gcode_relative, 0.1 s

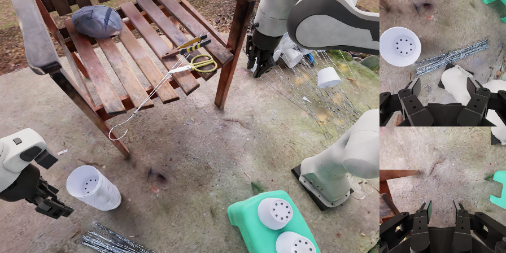R 352 -246 469, 1 -1 -100, -99 10 -1, 34. L 231 395 442, -24 -10 -97, -88 -41 26, 73. Camera 18 156 969, 42 -22 -88, -45 -89 0

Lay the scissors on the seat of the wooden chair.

T1 G91 G1 X-0.4 Y-0.6 Z0.1 A0.0 B0.0 C0.0 S33.8
T2 G91 G1 X0.0 Y0.0 Z0.0 A0.0 B0.0 C0.0 S73.1
